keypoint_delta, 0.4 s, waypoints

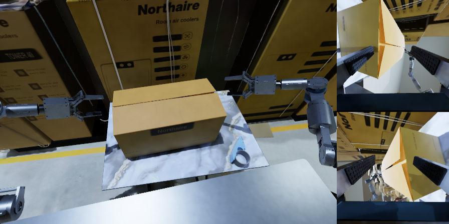R 291 563 612, -86 37 34, 36 93 -7, 93. L -301 559 482, 83 38 41, 35 -93 15, 92. Base. Head -12 52. Camera 893, 0 78 62, 100 0 0

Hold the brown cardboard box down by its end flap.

R484511501507484513489489504 L515517509498481502514487505 B500500500 E500500
